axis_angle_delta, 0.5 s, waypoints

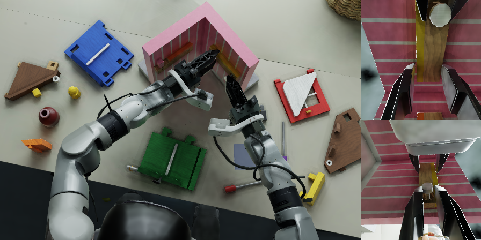R 394 -78 130, 81 58 -1, 3 -2 100, 13. L 442 -38 133, 75 -66 -2, -2 1 -100, 30. Camera 77 -32 936, 25 5 -97, 20 -98 0

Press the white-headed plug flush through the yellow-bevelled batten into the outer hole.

right position: 0.2 -0.2 0.1; rotation: -0.10 -0.16 -0.98 0.8; gripper: 0.0
left position: 0.0 0.0 0.0; gripper: 0.0
